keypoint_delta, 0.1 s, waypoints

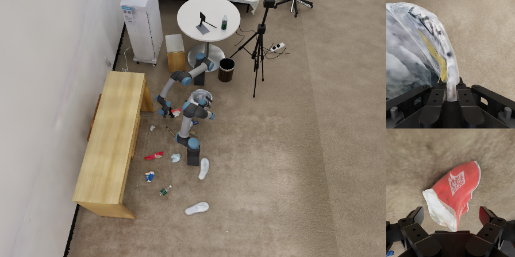R -265 3071 1793, 46 77 44, -33 -31 89, 85. L 175 2775 1728, 27 88 40, 70 11 -70, 7. Camera 3136, 0 89 45, 100 0 0

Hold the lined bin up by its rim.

R500498500499501500499501500 L500500500495499505504501496
